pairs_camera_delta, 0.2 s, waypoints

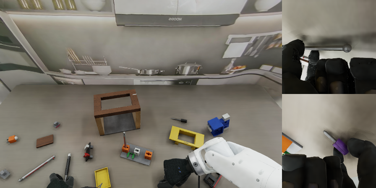R 109 346 631, 0 86 51, 98 10 -16, 17, tips -16 -135 176, -16 -165 175, -15 -132 119, 0 -126 108, 13 -127 98. L -299 329 633, -3 -17 98, -98 19 0, 17, tips -6 142 186, -8 169 181, -9 142 118, 2 139 106, 16 129 87. Camera 694, 1 -72 -69

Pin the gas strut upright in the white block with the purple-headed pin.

R: position x=+0 y=+0 z=+0 rotation rx=+0.1 ry=+0.1 rz=+0.0 grip=-10 thumb thumb_x=+2 thumb_y=-2 thumb_z=-1 index index_x=+1 index_y=+3 index_z=-2 | L: position x=+0 y=+1 z=+0 rotation rx=-0.4 ry=+0.3 rz=+0.3 grip=-13 thumb thumb_x=+4 thumb_y=+6 thumb_z=-3 index index_x=+3 index_y=-6 index_z=-4
